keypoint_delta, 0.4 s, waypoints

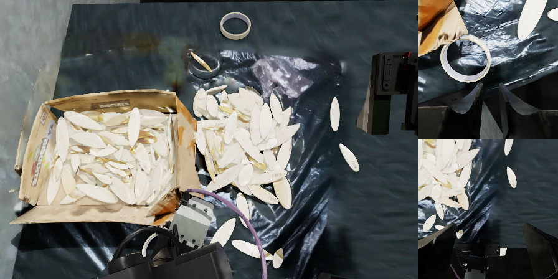R 274 385 184, -1 87 50, 100 0 1, 87. L -61 599 -20, 12 93 34, 93 1 -37, 21. Camera 699, 0 93 36, 100 0 0

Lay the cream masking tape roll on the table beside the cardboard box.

R500500500 L499499500503500498495499501
